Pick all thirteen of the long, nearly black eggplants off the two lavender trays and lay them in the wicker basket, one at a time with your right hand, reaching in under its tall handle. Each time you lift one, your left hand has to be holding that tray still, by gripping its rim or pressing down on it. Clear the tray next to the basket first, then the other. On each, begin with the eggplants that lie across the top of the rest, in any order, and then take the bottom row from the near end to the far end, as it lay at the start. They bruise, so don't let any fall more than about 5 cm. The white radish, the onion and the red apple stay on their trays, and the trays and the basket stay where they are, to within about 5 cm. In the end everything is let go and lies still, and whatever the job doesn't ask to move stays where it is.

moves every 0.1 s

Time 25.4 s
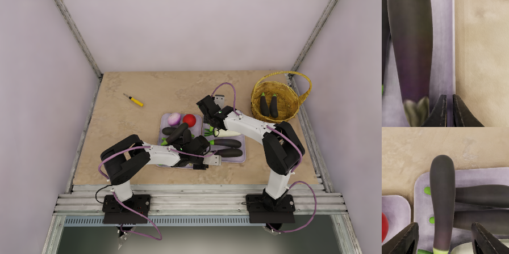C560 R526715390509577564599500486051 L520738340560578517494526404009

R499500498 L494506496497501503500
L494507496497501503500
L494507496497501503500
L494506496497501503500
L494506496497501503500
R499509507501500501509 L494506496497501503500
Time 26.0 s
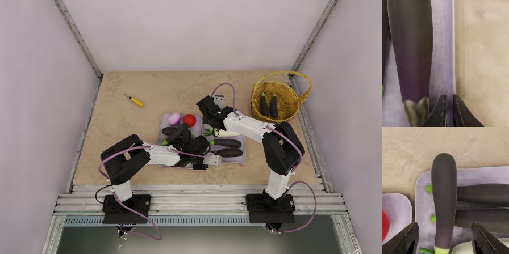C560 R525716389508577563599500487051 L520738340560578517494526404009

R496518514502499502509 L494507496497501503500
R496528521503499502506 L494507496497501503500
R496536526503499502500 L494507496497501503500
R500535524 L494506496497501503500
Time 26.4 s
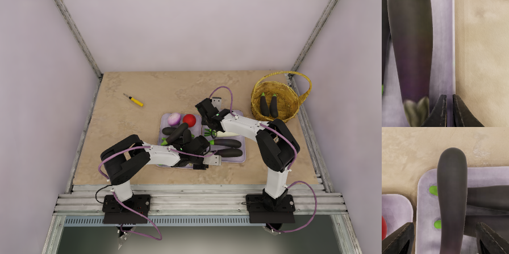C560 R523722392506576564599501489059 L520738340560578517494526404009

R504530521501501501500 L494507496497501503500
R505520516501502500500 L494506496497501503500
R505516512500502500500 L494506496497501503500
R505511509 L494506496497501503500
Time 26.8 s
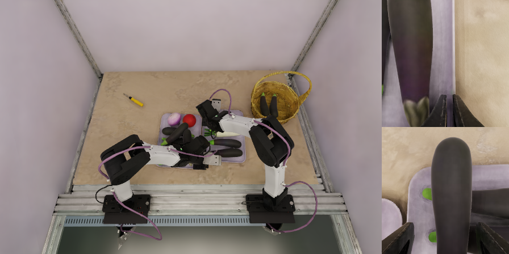C560 R524730395507577563599500489059 L520738340560578517494526404009

R505508509 L494507496497501503500
R505505508 L494506496497501503500
R504505507 L494506496497501503500
R504505507 L494507496497501503500
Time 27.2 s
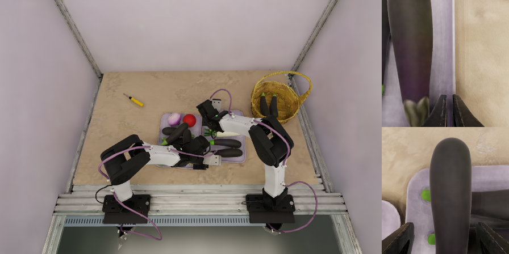C560 R524730395507577563599501489059 L520738340560578517494526404009

R504505506 L494506496497501503500
R504505506 L494506496497501503500
R502502504 L494506496497501503500
R499500503 L494507496497501503500
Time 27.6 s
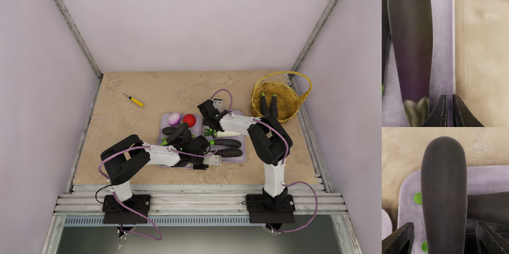C560 R526732396508577563599500488059 L520738340560578517494526404009

R498498501 L494506496497501503500
R498498501 L494507496497501503500
R498498501 L494507496497501503500
R499498501 L494507496497501503500
R499498500 L494507496497501503500
R499498501 L494507496497501503500
R499498501 L494506496497501503500
R499498501 L494507496497501503500
R499498501 L494507496497501503500
R499499500500500500460 L494507496497501503500
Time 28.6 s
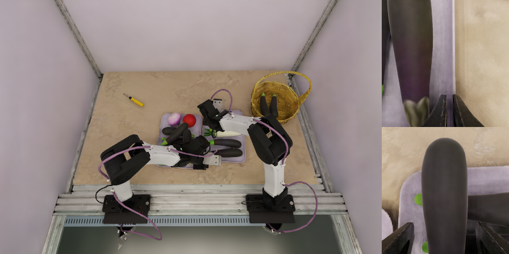C560 R525732397508577563599500487059 L520738340560578517494526404009

R499499500500500500460 L494506496497501503500
R499499501500500500460 L494507496497501503500
R499499501500500500470 L494506496497501503500
R499499500500500500471 L494506496497501503500
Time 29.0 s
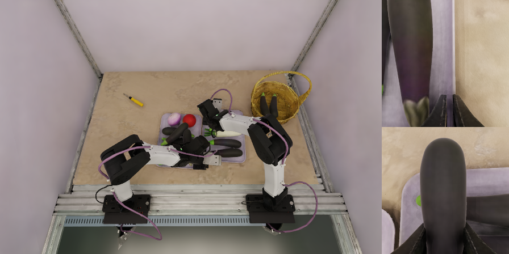C560 R525731397507577564599501487030 L520738340560578517494526404009

R500500499500500499471 L494506496497501503500
R510490493498500496490 L494506496497501503500
R519478489496500493490 L494506496497501503500
R534455492502498489490 L494507496497501503500
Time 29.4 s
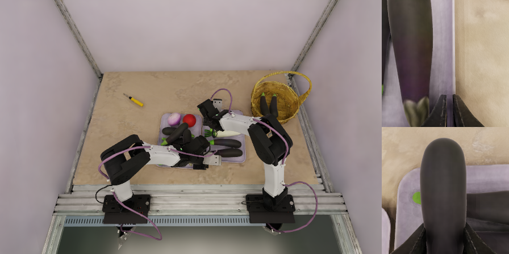C560 R527731395509579561599497489030 L520738340560578517494526404009

R546430497509495488490 L494506496497501503500
R559419502517493488490 L494507496497501503500
R568423501520492486490 L494507496497501503500
R573440497521490484490 L494506496497501503500
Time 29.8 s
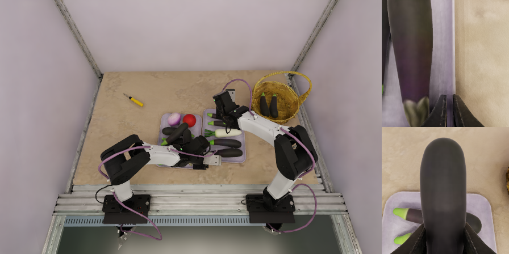C560 R542708396511568572599491494030 L520738340560578517494526404009

R572450497523488483490 L494506496497501503500
R572456496524486482490 L494507496497501503500
R569456498526483483490 L494506496497501503500
R565464503525481485490 L494507496497501503500
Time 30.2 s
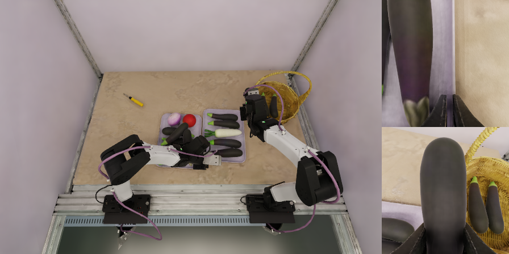C560 R569698393514552584597475499030 L520738340560578517494526404009

R561474507523480485490 L494506496497501503500
R563479520518487487490 L494506496497501503500
R564479530516494489490 L494507496497501503500
R567500535503511494490 L494506496497501503500
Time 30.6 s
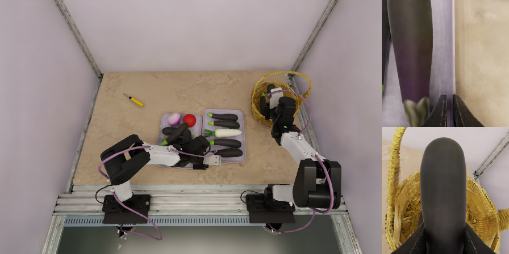C560 R591696396516541590594465499030 L520738340560578517494526404009

R571522536491525499490 L494507496497501503500
R558533534484531502490 L494507496497501503500
R549543526479534505490 L494506496497501503500
R538545519480531507490 L494506496497501503500
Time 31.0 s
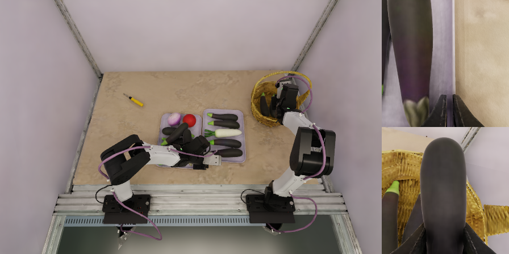C560 R609706410535553577592463484030 L520738340560578517494526404009

R531544517482528507490 L494507496497501503500
R522539517490521506490 L494506496497501503500
R516535518497515505490 L494507496497501503500
R508535509500509503490 L494507496497501503500
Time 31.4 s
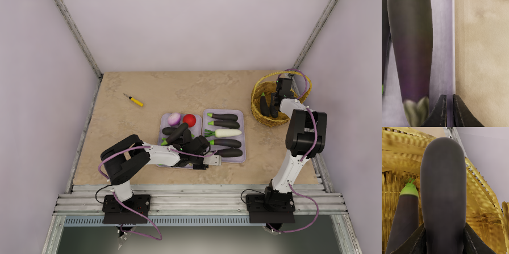C560 R616722418546567558589465471030 L520738340560578517494526404009

R502535504501504502490 L494506496497501503500
R501522502503502501490 L494506496497501503500
R501512500504502500490 L494506496497501503500
R500508498503501501490 L494507496497501503500
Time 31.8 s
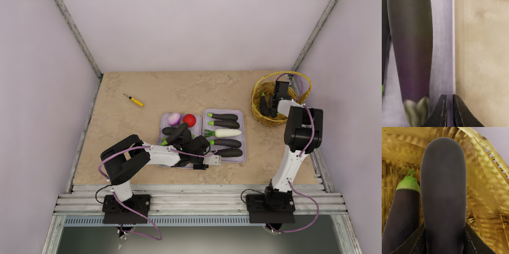C560 R617728419546568557589465470030 L520738340560578517494526404009

R499506497 L494507496497501503500
R499506497 L494507496497501503500
R499507496 L494506496497501503500
R499507496 L494506496497501503500
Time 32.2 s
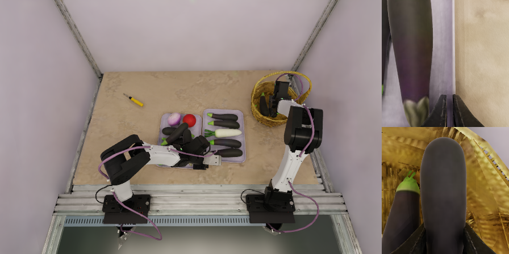C560 R617728419546567558589465470030 L520738340560578517494526404009

R499507496 L494506496497501503500
R499506497 L494506496497501503500
R499504497 L494506496497501503500
R499504497 L494507496497501503500
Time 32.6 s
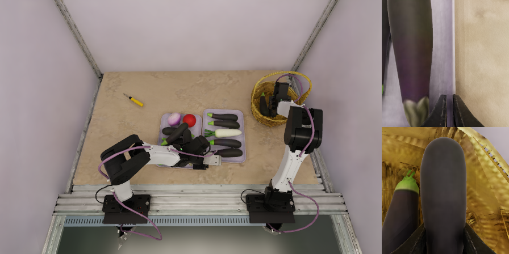C560 R617729419546566559589465469030 L520738340560578517494526404009

R499504497 L494506496497501503500
R498504497 L494506496497501503500
R498504497 L494507496497501503500
R498504497 L494507496497501503500
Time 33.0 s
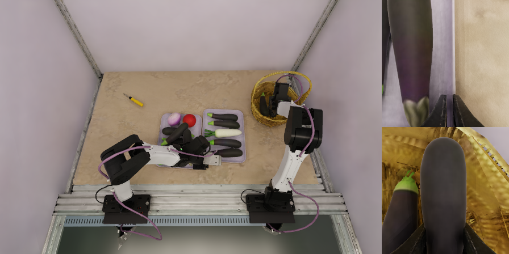C560 R617729419547566559589466468030 L520738340560578517494526404009

R499503497 L494506496497501503500
R499503497 L494507496497501503500
R499503497 L494507496497501503500
R499503497 L494506496497501503500
R500499500500500500518 L494507496497501503500
R501494503502500499518 L494506496497501503500
R495485496501500499517 L494507496497501503500
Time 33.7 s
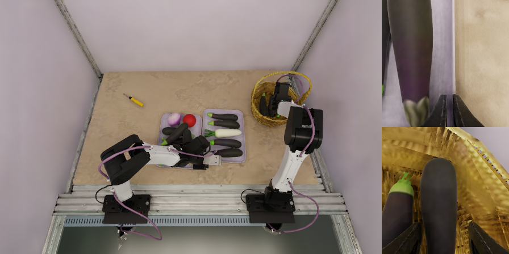C560 R618728419547565559588467467046 L520738340560578517494526404009

R488479487 L494507496497501503500
R484461479501495500500 L494506496497501503500
R480442475503490500500 L494506496497501503500
R467427472508469504500 L494507496497501503500
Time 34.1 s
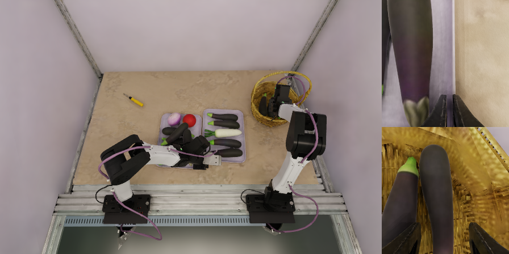C560 R614726411544569557590468470046 L520738340560578517494526404009

R457418470513451507500 L494506496497501503500
R451428459514440507500 L494506496497501503500
R454440450513438506500 L494507496497501503500
R448462445511440502500 L494507496497501503500
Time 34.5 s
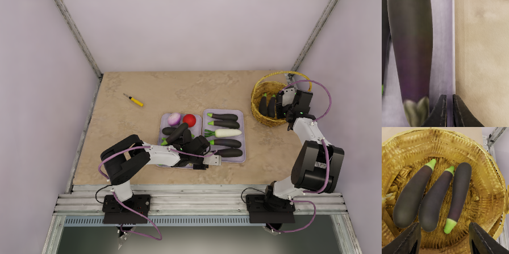C560 R603705395504565576597480513046 L520738340560578517494526404009

R441477442509440499500 L494507496497501503500
R435489442509442496500 L494507496497501503500
R435495442510443494500 L494506496497501503500
R434500443511445494500 L494506496497501503500
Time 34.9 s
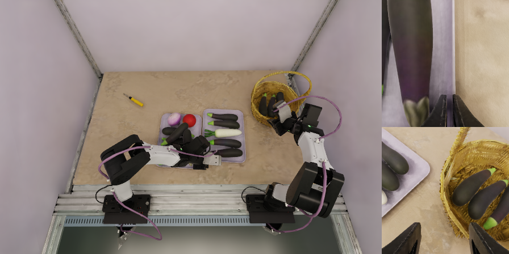C560 R587705376465563569579480558046 L520738340560578517494526404009

R435504443511446494500 L494506496497501503500
R436507445512448494500 L494506496497501503500
R437509445512449495500 L494507496497501503500
R436512446512449496500 L494507496497501503500
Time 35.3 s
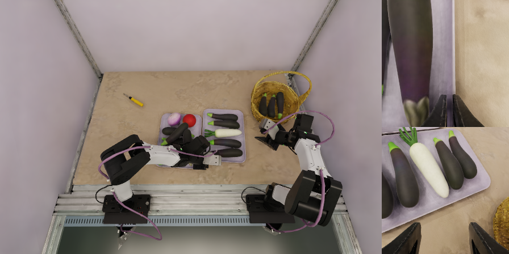C560 R569711359439563549544475586046 L520738340560578517494526404009

R438514447511450497500 L494506496497501503500
R445515461512458497500 L494507496497501503500
R453516474514465497500 L494506496497501503500
R466511489511478499500 L494506496497501503500
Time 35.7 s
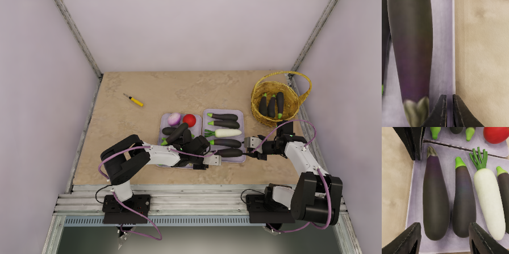C560 R553718345426564523506472596046 L520738340560578517494526404009

R478505502509488500500 L494507496497501503500
R488497510508495501500 L494507496497501503500
R494494511507498501500 L494506496497501503500
R497494510506499501500 L494506496497501503500
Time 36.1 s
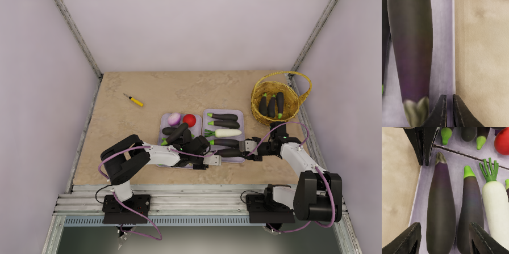C560 R549720345425563521500468595046 L520738340560578517494526404009

R498495508505498501500 L494506496497501503500
R498495507504498501500 L494506496497501503500
R497495506504498501500 L494506496497501503500
R497494506504498501500 L494506496497501503500
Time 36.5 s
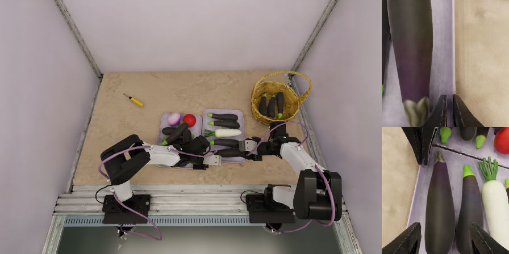C560 R549721345425563521500468595046 L520738340560578517494526404009

R498493505504498501500 L494506496497501503500
R498494504503499501500 L494507496497501503500
R499494504503499501500 L494507496497501503500
R499494504 L494507496497501503500
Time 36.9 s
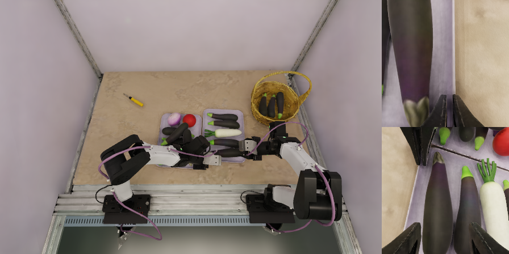C560 R549720346425562521499467594046 L520738340560578517494526404009

R499494503 L494506496497501503500
R499495503 L494506496497501503500
R500497501 L494507496497501503500
L494506496497501503500
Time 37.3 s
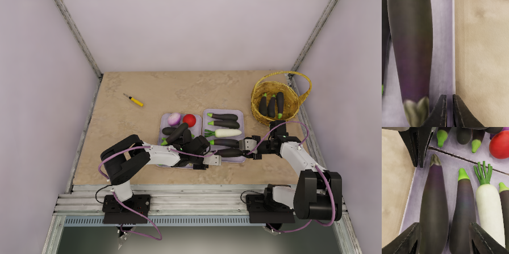C560 R548719347424561522499465594046 L520738340560578517494526404009

L494506496497501503500
L494506496497501503500
R497511507501501499512 L494507496497501503500
R493521514503502498512 L494507496497501503500
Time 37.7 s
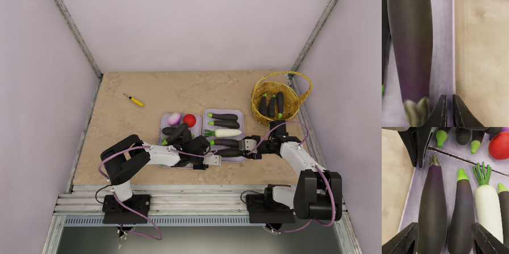C560 R548719348424561523498463593054 L520738340560578517494526404009

R487531519504503499508 L494506496497501503500
R484540518503505499500 L494506496497501503500
R486539510499505499500 L494507496497501503500
R489533504498504498500 L494507496497501503500
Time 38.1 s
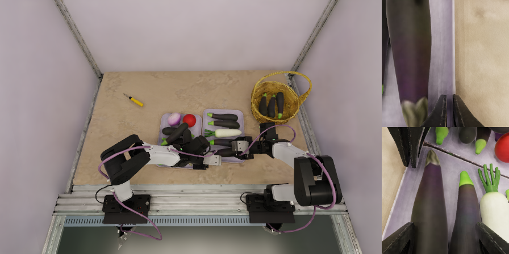C560 R541728351422559522496461592058 L520738340560578517494526404009

R494525499496504497500 L494507496497501503500
R497524492493503497500 L494507496497501503500
R501520491493503497500 L494507496497501503500
R504518492494503497500 L494507496497501503500
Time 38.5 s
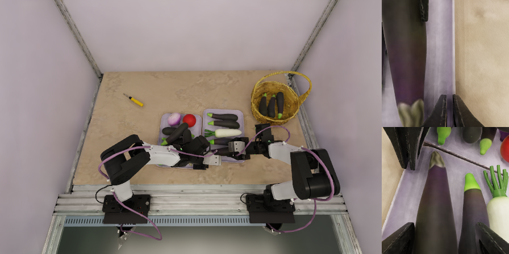C560 R539731351422559520495463593058 L520738340560578517494526404009

R505516492495503496500 L494507496497501503500
R505515493495503496500 L494507496497501503500
R505515492495503496500 L494506496497501503500
R505515492495503497500 L494507496497501503500
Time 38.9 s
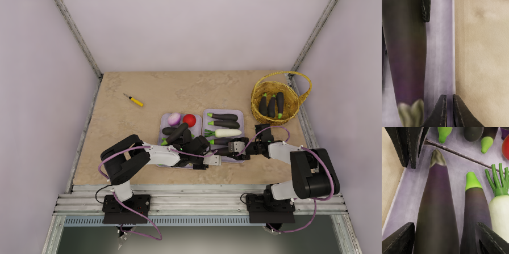C560 R539732350423560520496464593058 L520738340560578517494526404009

R505513493495503497500 L494507496497501503500
R503508496497502498500 L494507496497501503500
R502503500 L494507496497501503500
L494506496497501503500
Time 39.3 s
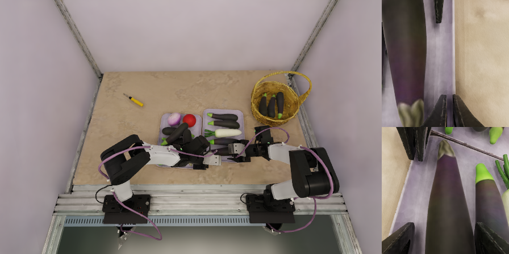C560 R540734349424563519497467594058 L520738340560578517494526404009

L494506496497501503500
L494507496497501503500
L494507496497501503500
R500500500500500500460 L494506496497501503500
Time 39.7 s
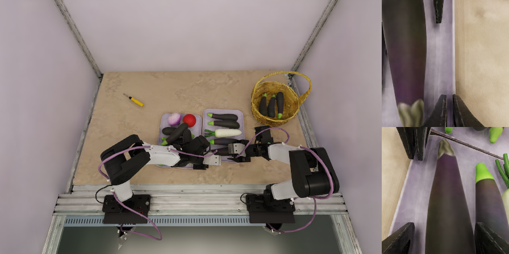C560 R540734349425563520497467594051 L520738340560578517494526404009

R500500500500500500460 L494506496497501503500
R500500500500500500460 L494506496497501503500
R500500500500500500461 L494506496497501503500
R500499500500500500461 L494506496497501503500
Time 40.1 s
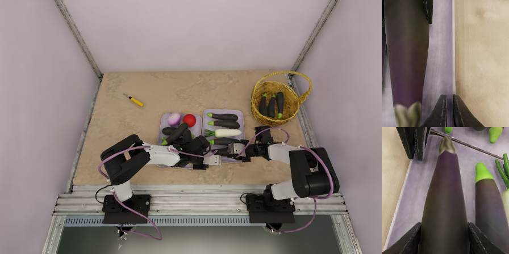C560 R540734349425563520497467594040 L520738340560578517494526404009

R500500500500500500461 L494507496497501503500
R504490496496503499490 L494506496497501503500
R509481493491506498490 L494507496497501503500
R517469495488515498490 L494507496497501503500
R523459501487523498490 L494506496497501503500
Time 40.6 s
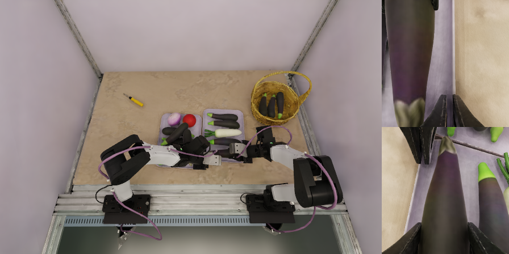C560 R542730346427565520502473596040 L520738340560578517494526404009

R533455509486536498490 L494506496497501503500
R541456511483545498490 L494507496497501503500
R547457517482550500490 L494506496497501503500
R551456522483553503490 L494507496497501503500
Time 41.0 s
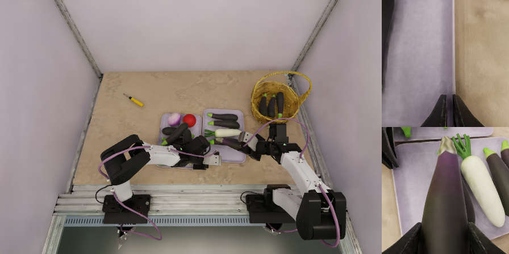C560 R553717350439569540540482590040 L520738340560578517494526404009

R554460533485553506490 L494507496497501503500
R555464540488552508490 L494506496497501503500
R557466548491552511490 L494507496497501503500
R559466554495552512490 L494507496497501503500
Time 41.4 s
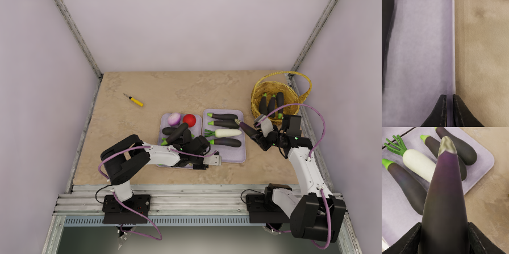C560 R568708361459572556579498561040 L520738340560578517494526404009

R560468560498552514490 L494506496497501503500
R561467566501553515490 L494507496497501503500
R559471573503552516490 L494507496497501503500
R556473579505552517490 L494507496497501503500
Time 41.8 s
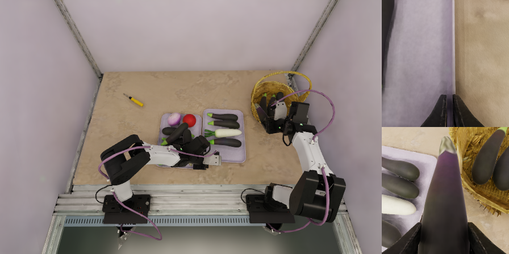C560 R583706377478574564598515516040 L520738340560578517494526404009

R552480586507551517490 L494506496497501503500
R549485590509550516490 L494507496497501503500
R542494589509545514490 L494507496497501503500
R535499586508540512490 L494507496497501503500
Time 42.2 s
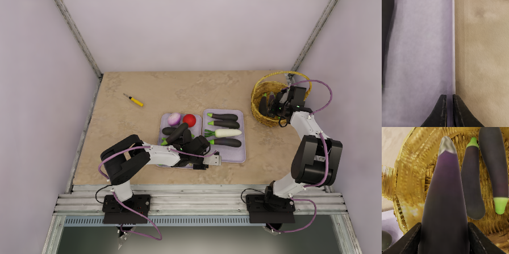C560 R595710397495575566593528476040 L520738340560578517494526404009

R524505571508528509490 L494506496497501503500
R517509557507519505490 L494506496497501503500
R511516533506510502490 L494507496497501503500
R505520518504504499490 L494506496497501503500
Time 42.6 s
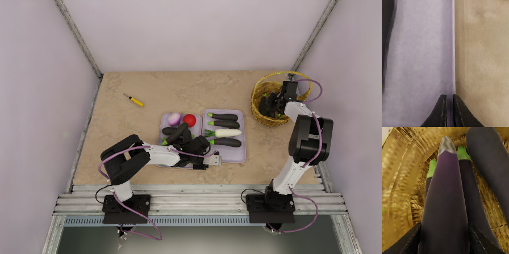C560 R599723412502577564582535455040 L520738340560578517494526404009

R502510512505500498490 L494506496497501503500
R501505506503499497490 L494507496497501503500
R502503503502499497490 L494507496497501503500
R502502502 L494507496497501503500
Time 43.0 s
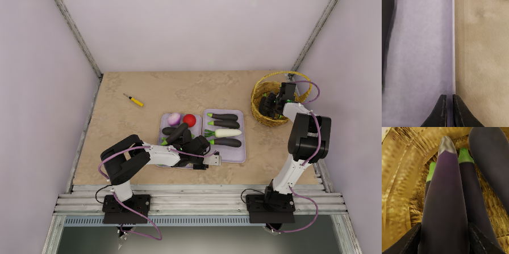C560 R599724414502575566582536456040 L520738340560578517494526404009

R502502502 L494506496497501503500
R502502502 L494506496497501503500
R502502502 L494507496497501503500
R502502501 L494507496497501503500
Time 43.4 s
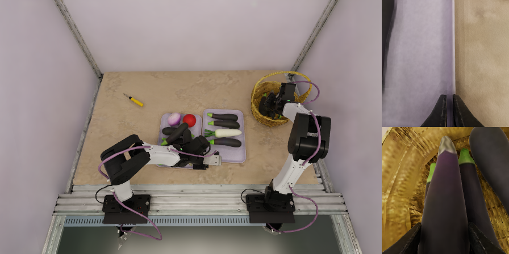C560 R599724414502575566582536457040 L520738340560578517494526404009

R502501501 L494506496497501503500
R502501500 L494507496497501503500
R502501500 L494507496497501503500
L494507496497501503500
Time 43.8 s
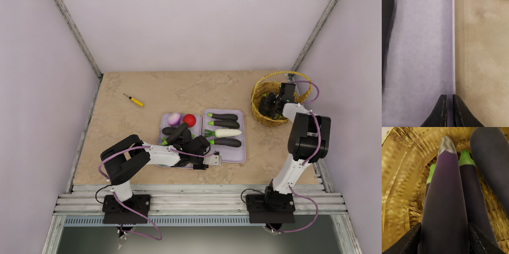C560 R599724414503574567583535457040 L520738340560578517494526404009

L494507496497501503500
L494506496497501503500
L494507496497501503500
R501501499499501500514 L494507496497501503500
R501501499499501500513 L494507496497501503500
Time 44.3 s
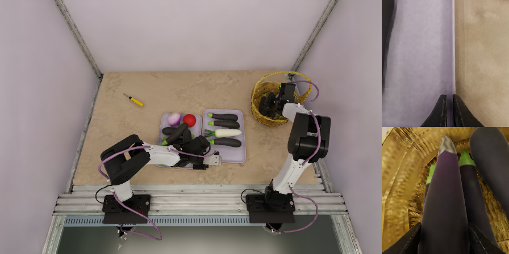C560 R599725414503575567584534457045 L520738340560578517494526404009

R501501499499501501512 L494506496497501503500
L494506496497501503500
R498499499 L494507496497501503500
R498498500 L494507496497501503500
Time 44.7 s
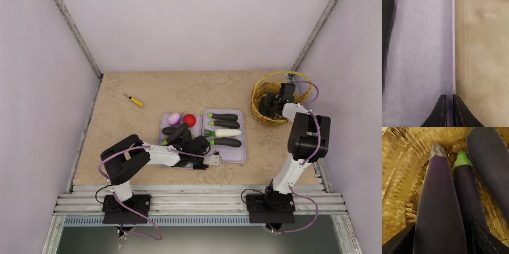C560 R599725414504575566583534456051 L520738340560578517494526404009

R500489492498499502500 L494506496497501503500
R502480484496498502500 L494506496497501503500
R500465477497495499500 L494506496497501503500
R496451474500492497500 L494507496497501503500
